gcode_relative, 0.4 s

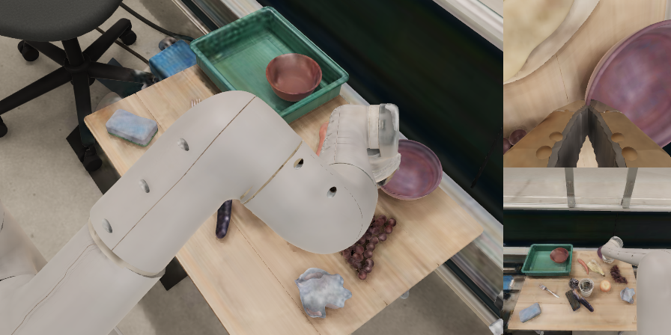R 723 -196 47, 35 -8 -93, 91 -21 36, 6. Camera 83 -506 1046, 37 43 -82, 76 -65 1

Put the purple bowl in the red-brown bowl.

G91 G1 X0.0 Y0.3 Z17.1 A0.0 B0.0 C0.0 S0.0
